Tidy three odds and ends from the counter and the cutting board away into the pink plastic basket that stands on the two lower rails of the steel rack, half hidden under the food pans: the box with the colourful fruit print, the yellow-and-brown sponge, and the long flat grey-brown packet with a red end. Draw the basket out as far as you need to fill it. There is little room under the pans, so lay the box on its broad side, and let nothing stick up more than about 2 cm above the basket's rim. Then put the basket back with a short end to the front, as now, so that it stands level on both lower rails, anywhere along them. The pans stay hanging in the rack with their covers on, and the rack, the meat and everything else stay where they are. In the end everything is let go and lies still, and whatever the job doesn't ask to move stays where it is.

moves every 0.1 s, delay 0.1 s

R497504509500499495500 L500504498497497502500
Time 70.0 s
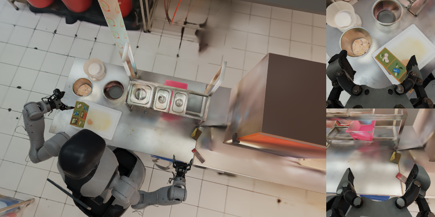C577 R537847250515527595599500484121e460872174 L333846346563560549560502420121e289847248

R495508518499499489500 L500507496494494504500
R489511533500498482500e482510521 L501511492491492506500e485477489
R486513543500496476500e481502498 L502514491489490508500e479468489
R481519547499495475493 L501517489487489510494
R479524549497495473493 L502515489488490509494
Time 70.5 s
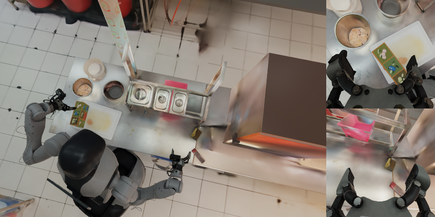C577 R535853265522522595593468486119e455874177 L333852344548574547574496433119e284838246

R476525554497494470493 L502514489488490508493e482468503
R475525560497493467500 L502514489488490508500e479462506
R474526564497493465495e516491479 L501516488488491509500
R470528565496492464500e525490480 L501515489488490509500
R468531557494491469495 L502514490488490509495e486470524
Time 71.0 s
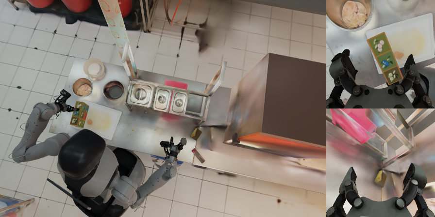C577 R526862290527512596564424492109e455873176 L333859339528588537587493451112e277825251

R478526549496494473500 L502514490488490508495e487467527
R482521548498495474495 L501514489487490508495
R483520549498495473500 L502514489487490508500
R484519547498495474500 L502514490488491509500
R485518544498496477500 L501514490488491508500
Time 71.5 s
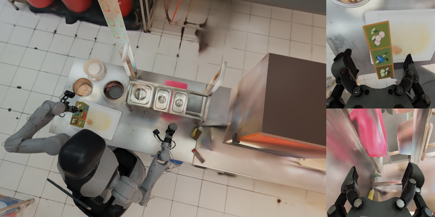C577 R516873314523503597519402499104e465873181 L334866333509598520596497471106e272814265

R490513533498497483500 L501511492491493506500e500481526
R493508523499498489500e515498514 L500508494493495505500e501485519
R498503511500500495500e511497506 L500504497496497503500
R499502503 L500502499
hold
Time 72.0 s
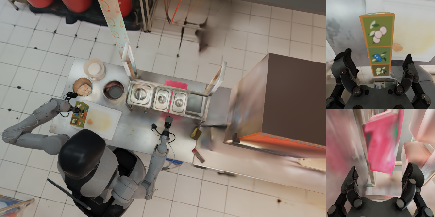C577 R513878324521501598501400501104e471873189 L334869331501599511598501480106e272808274

hold
hold
L500508499
L500515500
R503498511 L500516500
R506498521500499500500 L500514500
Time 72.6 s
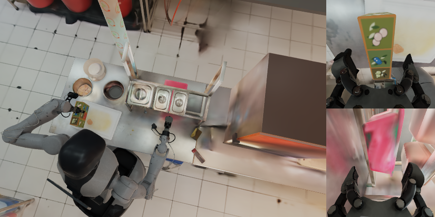C577 R513878325521501598501400501104e472872191 L334874332501599511598501480106e272807274

R507498531e516496528 L500512500
R507498536e517495533 L499512500
R506497530 L499511501
R504497522 L500510500
R501499512 L500506500
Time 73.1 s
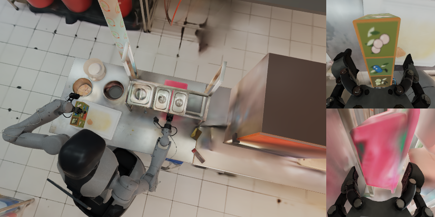C577 R516877339520501598500400501104e477871202 L334879332501599511598501480106e272807275

R499500505 L500503500
R499500502500499500460 L500501500500501500460
R499500502500499500460e506497499 L500501500500501500460
R500500501500500500460e506497499 L500501500500500500460
R500500500500500499460 L500500500500500500460
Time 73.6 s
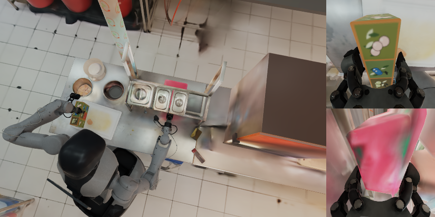C577 R516877340520501598501400500089e478870204 L334880332501599511598501479067e272807276

R500500500500500500460 L500500499500500500460
R500500500500500500460 L500501499500500500460
L500501499500500500460
L500489499500500500460
L500477499
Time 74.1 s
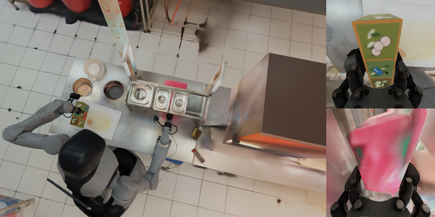C577 R516877340520500598500400500089e478870204 L334879331501600509598501479064e273807277

L518471491497503497490
L535471481494506495490
R498497491 L547476473491510494490
R496494482 L552481470490511493490
R493496462 L552484467489511493490
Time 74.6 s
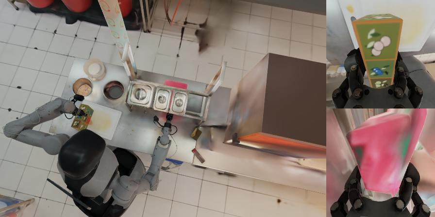C577 R515876337520501598500400501089e478870198 L352867320510599495595489470063e276804287

R490498447 L552484467489511494490
R488502437 L552485468489510494490
R486502434e497482433 L552486469490510493490
R486502433e497474433 L553487470491507493490
R485503433 L554488471492506493490
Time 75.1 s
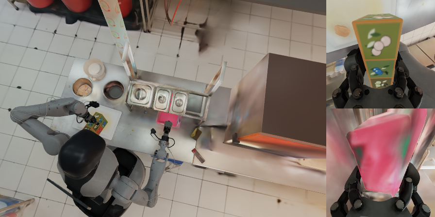C577 R510875307520500598501400499089e476864171 L380860303521594472586469460063e289796308

R485502432 L555490472494504493490
R485503432 L556492473496502493490e545472531
R482505434 L557493474497500492490e547472526
R480507435 L557494479500497492490
R474510436 L559495480501495492490
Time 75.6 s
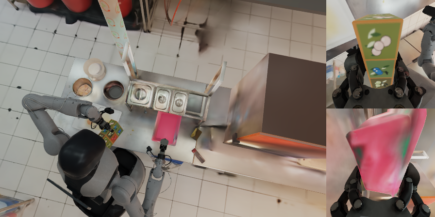C577 R503874274519499598499400499089e468846145 L411856290534588467581454463063e312786324

R471513437 L560496479501494491490
R470516440498502501490 L561498481502491491490e557481510
R470516442498502501490 L561499482504489491490e562474504
R480526460e478487492 L560501487507488492490
R491537477 L561500485506488491490
